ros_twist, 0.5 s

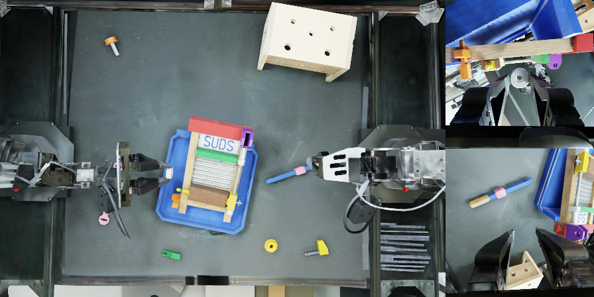R 5 -224 158, 1 38 -92, -8 92 38, 32. L -27 117 113, 1 -98 -20, 89 -9 46, 27. Camera -4 -1 859, 5 -2 -100, 1 -100 2

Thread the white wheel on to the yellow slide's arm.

right_twist: {linear: {x: 0.000, y: 0.000, z: 0.000}, angular: {x: 0.00, y: 0.00, z: 0.00}}
right_gripper: {position: 0.031}
left_twist: {linear: {x: -0.044, y: 0.004, z: -0.034}, angular: {x: 0.03, y: 0.11, z: -0.09}}
left_gripper: {position: 0.000}
